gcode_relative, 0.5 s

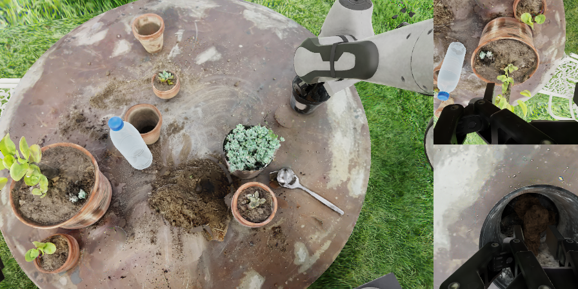R 626 -426 58, 0 0 -100, -16 99 0, 34. L 344 366 389, 48 -1 -88, -2 100 -2, 89. Camera 220 34 841, 39 -14 -91, -34 -94 0

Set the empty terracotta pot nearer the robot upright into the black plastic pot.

T1 G91 G1 X7.9 Y57.0 Z59.1 A2.0 B-0.4 C-3.1 S34.2
